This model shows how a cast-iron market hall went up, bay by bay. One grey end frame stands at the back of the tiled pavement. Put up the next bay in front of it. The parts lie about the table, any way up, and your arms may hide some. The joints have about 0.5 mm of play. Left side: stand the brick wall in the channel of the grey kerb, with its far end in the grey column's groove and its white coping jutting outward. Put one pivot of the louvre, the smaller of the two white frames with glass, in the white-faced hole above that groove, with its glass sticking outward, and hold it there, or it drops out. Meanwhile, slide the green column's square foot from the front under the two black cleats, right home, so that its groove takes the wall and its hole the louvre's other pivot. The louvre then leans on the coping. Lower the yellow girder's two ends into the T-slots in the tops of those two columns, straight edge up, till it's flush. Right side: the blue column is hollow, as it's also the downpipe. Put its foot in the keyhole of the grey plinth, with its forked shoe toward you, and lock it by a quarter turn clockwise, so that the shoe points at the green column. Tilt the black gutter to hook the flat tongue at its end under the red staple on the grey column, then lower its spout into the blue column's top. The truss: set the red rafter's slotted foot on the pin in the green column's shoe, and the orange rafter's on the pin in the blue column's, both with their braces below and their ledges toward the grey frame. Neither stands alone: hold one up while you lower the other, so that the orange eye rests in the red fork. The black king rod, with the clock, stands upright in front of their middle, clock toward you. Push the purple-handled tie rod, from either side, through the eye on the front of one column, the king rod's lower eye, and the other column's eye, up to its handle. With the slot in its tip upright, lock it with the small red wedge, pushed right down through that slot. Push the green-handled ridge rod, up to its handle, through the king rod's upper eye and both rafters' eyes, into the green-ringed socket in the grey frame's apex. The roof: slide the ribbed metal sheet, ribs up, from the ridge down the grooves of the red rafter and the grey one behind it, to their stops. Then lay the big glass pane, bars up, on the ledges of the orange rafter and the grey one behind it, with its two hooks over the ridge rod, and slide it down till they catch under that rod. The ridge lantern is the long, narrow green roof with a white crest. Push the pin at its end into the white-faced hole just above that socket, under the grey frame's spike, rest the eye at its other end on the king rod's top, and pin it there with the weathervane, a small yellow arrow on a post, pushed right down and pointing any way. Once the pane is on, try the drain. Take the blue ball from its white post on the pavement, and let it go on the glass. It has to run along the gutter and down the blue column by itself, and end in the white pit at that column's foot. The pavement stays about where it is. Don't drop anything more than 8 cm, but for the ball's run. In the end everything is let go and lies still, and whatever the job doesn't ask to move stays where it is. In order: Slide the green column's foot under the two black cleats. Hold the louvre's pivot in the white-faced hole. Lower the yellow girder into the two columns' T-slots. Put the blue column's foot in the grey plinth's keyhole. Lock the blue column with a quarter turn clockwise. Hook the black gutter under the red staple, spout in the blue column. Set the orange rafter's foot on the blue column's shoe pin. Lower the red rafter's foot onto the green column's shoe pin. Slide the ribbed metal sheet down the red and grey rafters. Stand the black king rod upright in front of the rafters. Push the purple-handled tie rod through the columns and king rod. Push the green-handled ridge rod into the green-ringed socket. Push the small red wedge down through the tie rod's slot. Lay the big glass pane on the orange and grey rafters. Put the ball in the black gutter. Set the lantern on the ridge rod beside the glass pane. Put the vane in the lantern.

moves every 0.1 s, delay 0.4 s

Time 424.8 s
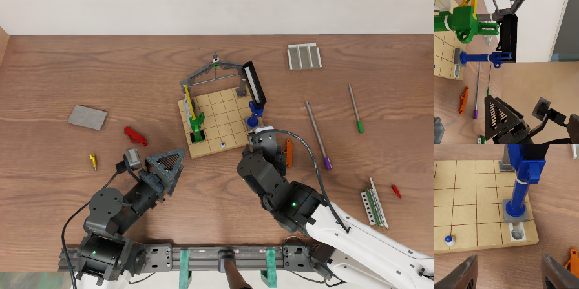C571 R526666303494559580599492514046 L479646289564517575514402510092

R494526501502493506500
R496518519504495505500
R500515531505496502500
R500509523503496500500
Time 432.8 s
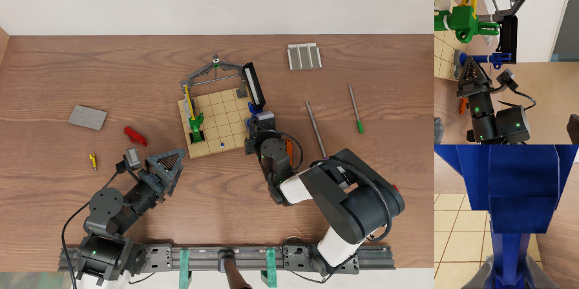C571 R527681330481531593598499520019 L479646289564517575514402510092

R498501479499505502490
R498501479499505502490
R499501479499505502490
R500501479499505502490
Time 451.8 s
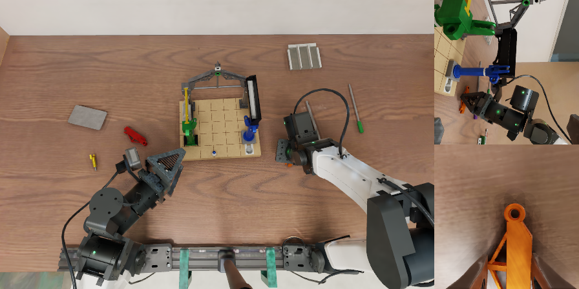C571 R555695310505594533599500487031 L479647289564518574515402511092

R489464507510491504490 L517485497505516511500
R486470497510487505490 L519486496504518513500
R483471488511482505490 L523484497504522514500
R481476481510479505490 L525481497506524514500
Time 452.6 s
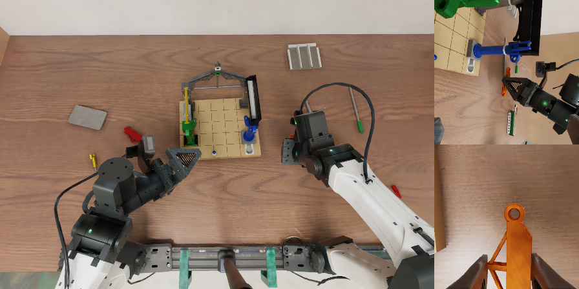C571 R552678305495590543600505502031 L486646289573542554543411513092

R477481479510475505490 L528485499507530506500
R478482478510475505490 L528485499507530504500
R479483476509475505490 L529484500508531502460
R478483475509475505490 L530485501508531500460
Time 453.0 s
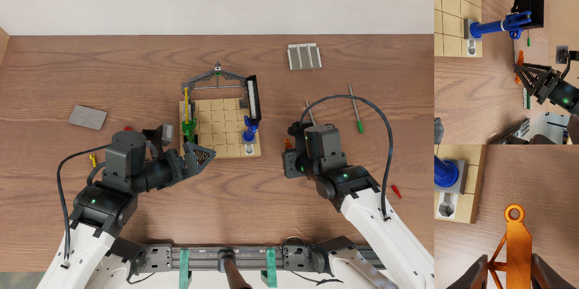C571 R548671300479583551597509524031 L493646289577554534556417503092

R478483476509475506490 L531487502508531498475
R479482476510475506490 L531489503507531496493
R479483475510475506490 L532490504506530493500
R481484477509477506490 L531491504506529491500
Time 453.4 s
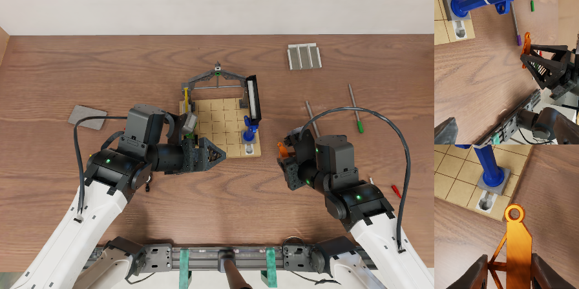C571 R542664294463575554588510547031 L500644290580559511560421487053

R485489482506482504490 L525491502506522491500
R489494486503487503490 L523492502507519491500
R492496489502491503490 L521492501505517491500
R494495491502493503490 L520494502503515491500
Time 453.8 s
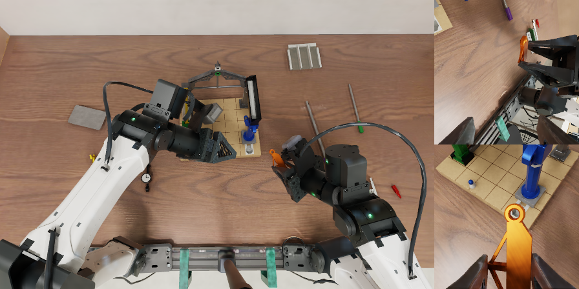C571 R537657288446566553574507567031 L508645292580559487554420472047

R495497492502494503490 L518495502503513492500
R496498493501495502490 L516494501502511492500
R498499494500497502490 L515494501502510492500
R499500495 L515495501501510493500
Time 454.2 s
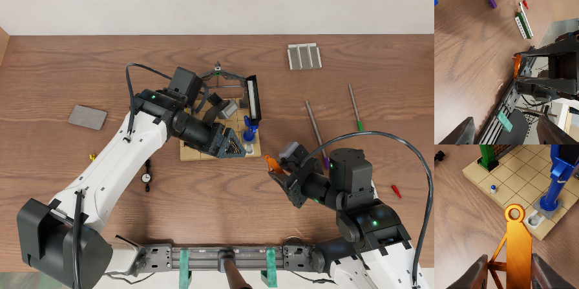C571 R534655285440563549566506575031 L513645293580555476545419463047

R499501496 L515496501501509493500
R499501496 L514496501502508493500
R499502496 L511495500501506494500
R499502496 L508494499501504495500
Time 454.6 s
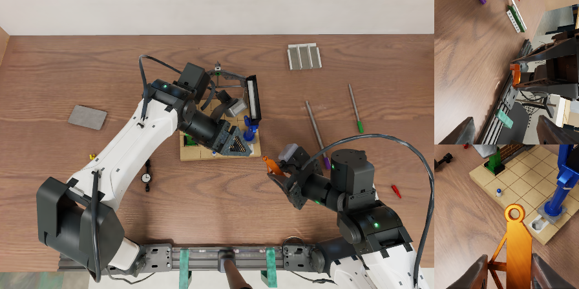C571 R534655284438561548564505576031 L516645294579552469538417459047

R499502496 L507494499501503496500
R499502496 L507494499500502496500
R499501496 L507494499500502496500
R499501497 L507494499500502496500
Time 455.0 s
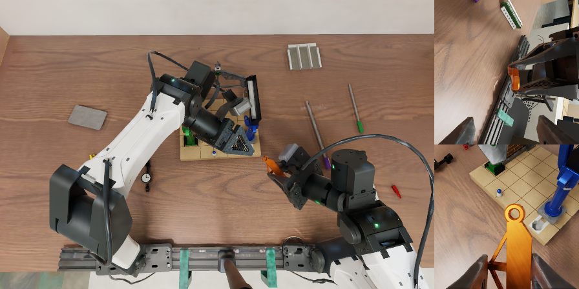C571 R533654284437561548564505577031 L517646294579550466534417456047

R500501498 L507495499500502497500
R500501498 L507495499500502497500
R500501498 L507495499500502497500
R500501498 L507495499500502497500
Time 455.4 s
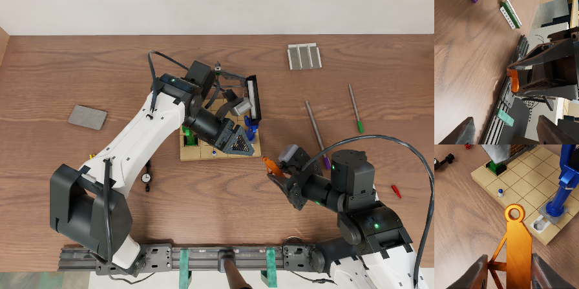C571 R533655284437561548564506577031 L517645294579550466534417456047

R500501498 L507495499500502497500
R500501498 L505496500499502497500
L503498500
hold
hold
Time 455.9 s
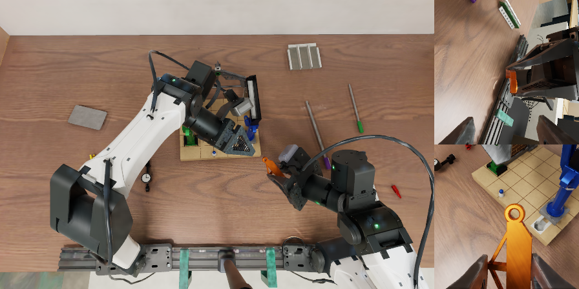C571 R533655284437561548564506577031 L518645294580550465532417455047

hold
L503501498
L506502497
L511506495
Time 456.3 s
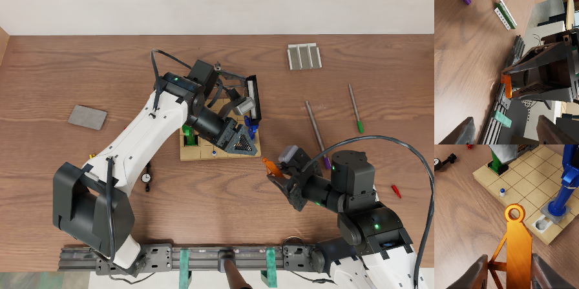C571 R533655283436561547563506577031 L519644294580548464530416455047

L513509493497499501500
L509510491495499502500
L506511490493498503500
L505510491494498502500
L504510491494498502500
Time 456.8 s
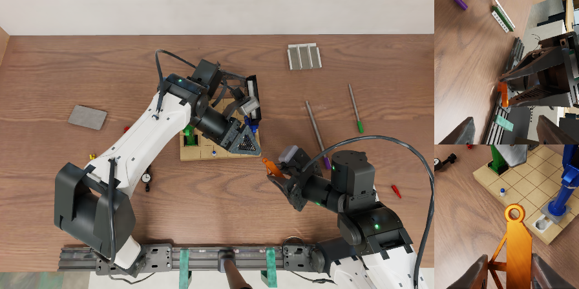C571 R533655283436561547563506577031 L523644294581547465527417451047

L504509491495499502500
L502507492496499502500
L502507492496499502500
L502509492496498502500
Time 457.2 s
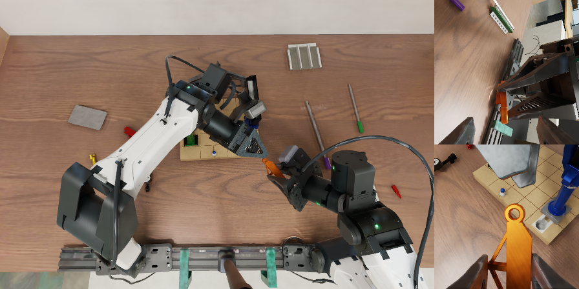C571 R533655283436561547563506577031 L526646293581547464528416453047

L502508492496499502500
L499506492496499503500
L498504494497499502500
L497504496497498502500
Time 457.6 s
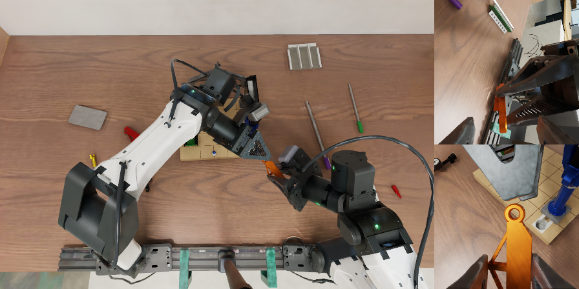C571 R533655283436561547563506577031 L528648292581546463527416454047

L497504496497498502500
L497504495497499502500
L496504495498499502500
L496504495
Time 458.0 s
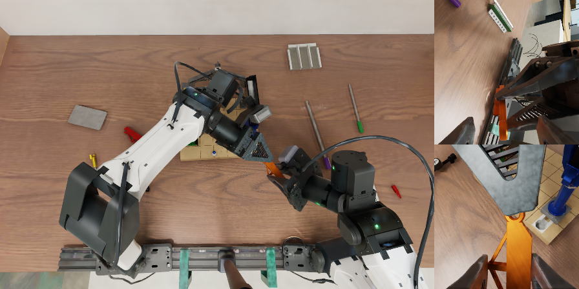C571 R533655283436561547563506577031 L529648291580546463528415455047

L496504495
L496504495
L496504495
L496504495
L497502496
L498499498
L499497499
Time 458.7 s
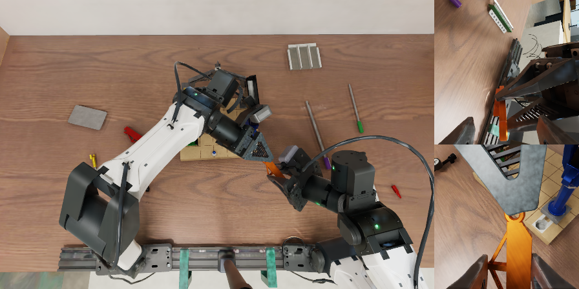C571 R533655283436561547563506577031 L529649291580546463529415456047

L499497499
L499497499
L499497499
L499497500
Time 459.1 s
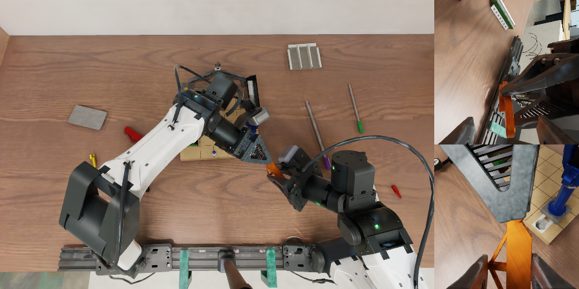C571 R533655283436561547563506577031 L528650290580546462530414458047

L499497500
L500497500
L500498500
L500498500
L499498500501500500460
L499498500501500500460
L499498500501500500477
L499499501501500500494
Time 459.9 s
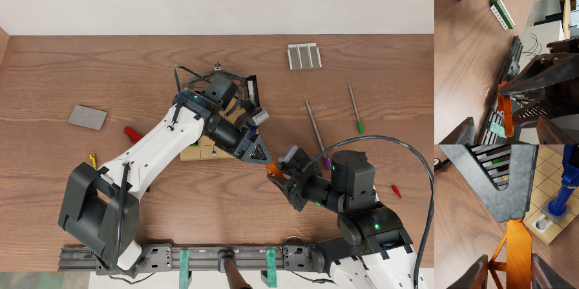C571 R533655283436561547563506577031 L528650290580546462530414458047

L499499501501499500495
L499499501501500500495
hold
hold
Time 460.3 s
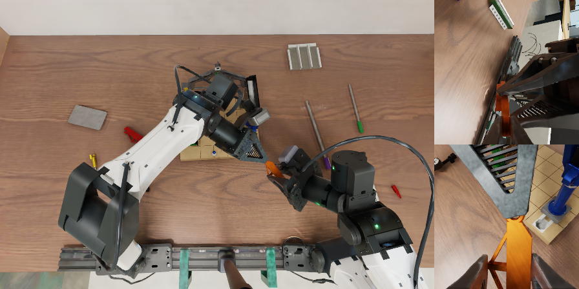C571 R533655283436561547563506577031 L528649290580546462529414458006

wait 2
R500500500500500500522
R500500500500500500522
R500500500500500500518
L501498501
L501498501
L501498501
L501498501
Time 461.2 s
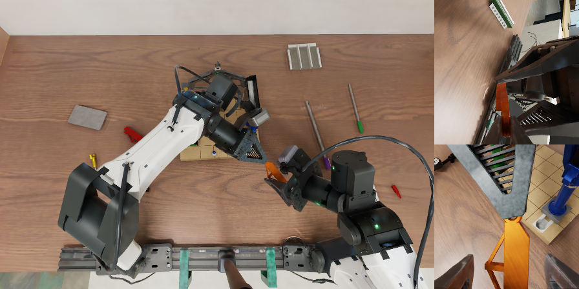C571 R533655283436561547563506577051 L528650290580546461530414458006

L500498501
L500498502
L501498502
L501498501
L501498501
L501498501
L501498501
L500498502
L500498502
L501498501
L501498501
L501498501
R504497498 L501498501
R508494495 L501498501
R514485490 L500498502
R518474487503497500500 L500498502
R514467491507496500500 L501498501
R508467495510494500500 L501498501
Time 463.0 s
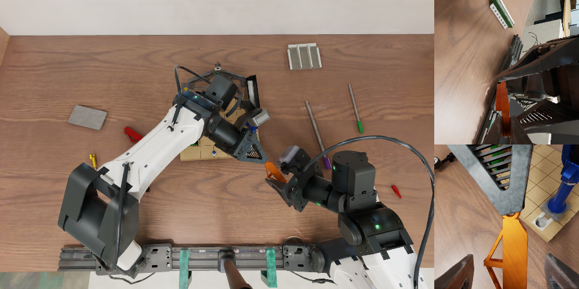C571 R535656282438563547565509575051 L528650290580546462530414458006

R501476497509493500500 L501498501
R498482500508494500500 L501498501
R497485501506495500500 L501498501
R498487501505497500500 L500498502
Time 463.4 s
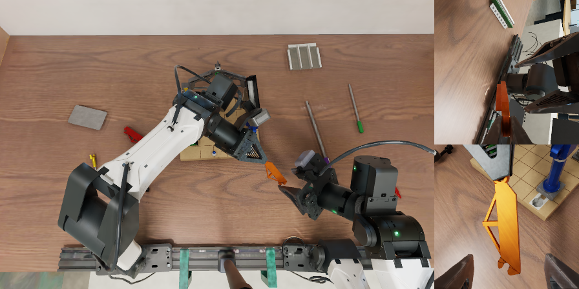C571 R542652278439565546567511573051 L528650290580546462530414458006

R498488502505498500500 L500498502
R498489502504498501500 L501498501
R498489502504498501500 L501498501
R498489502504498500500 L501498501
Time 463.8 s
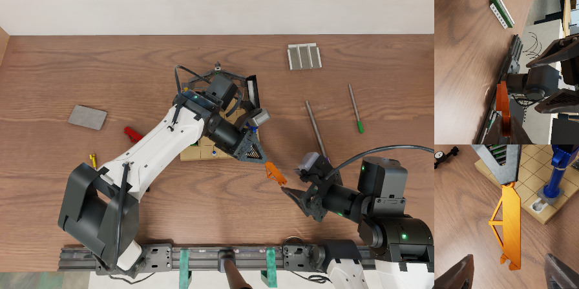C571 R542650277438563546565509576051 L528650290580546462530414458006

R498490502504498500500 L501498501
R498490502504498500500 L501498501
R499490502503498500500 L501498501
R498490502503498500500 L501498501
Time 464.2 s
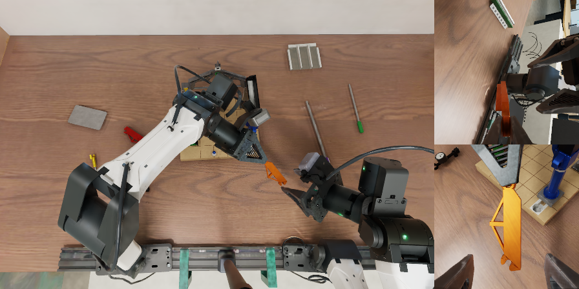C571 R542650277437563546564509576051 L528650290580546462530414458006

R498490502504498500500 L501498501
R498490502503498500500 L500498501
R498490502503498500500 L500498502
R498490502503499500500 L500498501
R498490502503498500500 L501498501
R495486506505496501500 L493496494502500500495
R491482509507493501500 L485495488504500501495
R487477514510490501500 L476495477505501502495
R484473517512488501500 L470499471505502503495
R481472517513486502500 L467503470505502503495
